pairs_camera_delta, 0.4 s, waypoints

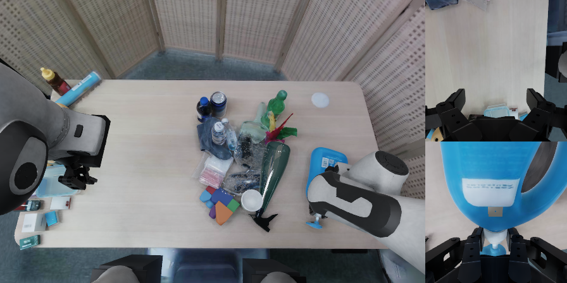R 349 233 764, -10 58 81, 96 27 -7, 29. L -272 46 547, 0 35 94, -6 93 -35, 85. Camera 839, 1 -35 -94

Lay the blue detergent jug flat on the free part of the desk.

R: position x=+3 y=-4 z=+8 rotation rx=+0.8 ry=+0.1 rz=-0.7 grip=+16
